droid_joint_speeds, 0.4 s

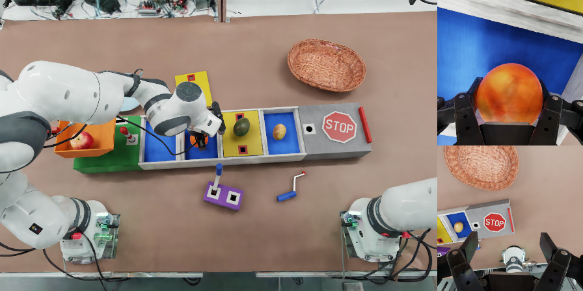R joints 1 0 -6 -87 1 82 4, 529 -562 483, -11 0 -99, -12 -99 1, 85. L joints -35 17 -20 -133 11 149 12, 297 103 74, 0 0 -100, -96 -28 0, 64. Camera -80 9 1036, 34 2 -94, -1 -100 -2

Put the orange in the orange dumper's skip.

[0.00, 0.00, 0.00, 0.00, 0.00, 0.00, 0.00, 0.00, 0.05, -0.36, -0.07, 0.00, -0.24, -0.33, 0.28, 0.71]
